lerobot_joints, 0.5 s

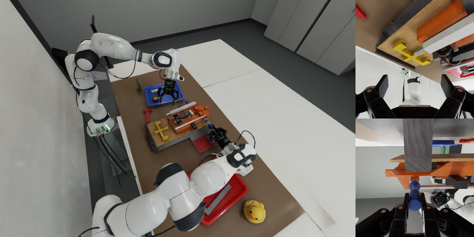R joints -10 49 15 -82 81 95 50, 689 -122 136, -5 100 1, -100 -5 1, 21. L joints -17 8 -4 -102 -36 92 -58, 468 120 226, -43 -50 -75, 76 -65 0, 87. Camera 245 -528 951, 26 55 -79, 90 -43 0
{"right_j1.pos": -10.2, "right_j2.pos": 49.1, "right_j3.pos": 15.1, "right_j4.pos": -82.1, "right_j5.pos": 80.6, "right_j6.pos": 95.1, "right_j7.pos": 49.9, "right_grip.pos": 23, "left_j1.pos": -16.8, "left_j2.pos": 7.9, "left_j3.pos": -3.6, "left_j4.pos": -102.5, "left_j5.pos": -36.0, "left_j6.pos": 92.3, "left_j7.pos": -57.9, "left_grip.pos": 99}

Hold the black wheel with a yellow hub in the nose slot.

{"right_j1.pos": -10.2, "right_j2.pos": 49.1, "right_j3.pos": 15.1, "right_j4.pos": -82.1, "right_j5.pos": 80.6, "right_j6.pos": 95.1, "right_j7.pos": 49.9, "right_grip.pos": 0, "left_j1.pos": -12.7, "left_j2.pos": 11.3, "left_j3.pos": -0.7, "left_j4.pos": -98.6, "left_j5.pos": -28.4, "left_j6.pos": 81.3, "left_j7.pos": -46.9, "left_grip.pos": 100}
